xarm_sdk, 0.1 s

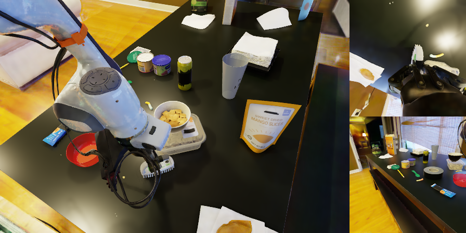R 374 -315 58, 14 -13 -98, 67 74 0, 21. Camera 120 -524 613, 59 32 -74, 42 -90 -5
arm.set_servo_cartesian([374.1, -314.5, 57.9, 179.8, 11.0, 137.6])
arm.set_gripper_position(200)

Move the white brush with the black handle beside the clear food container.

arm.set_servo_cartesian([377.5, -321.7, 49.4, 180.2, 11.9, 137.1])
arm.set_gripper_position(0)
